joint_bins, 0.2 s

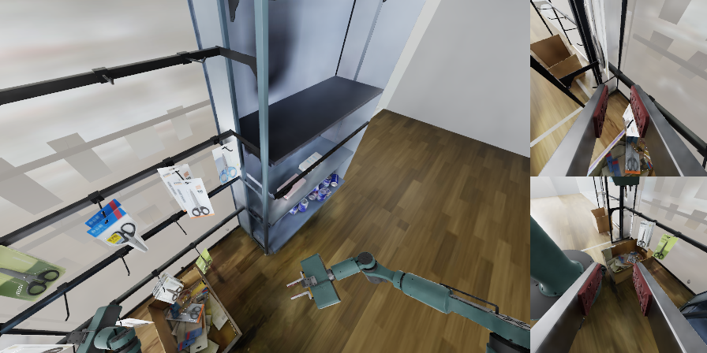R joints 146 -73 12 47 -50 55 -120, 444 -98 621, -23 85 -48, 96 26 0, 30. L joints -82 -72 127 -97 44 102 -141, 319 600 591, 2 82 -58, 100 1 4, 21. Base. Camera 303 0 1383, 68 0 -73, 0 -100 0

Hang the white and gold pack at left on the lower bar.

128 128 128 128 128 128 128 89 146 146 135 90 134 148 134 65 128 128 128
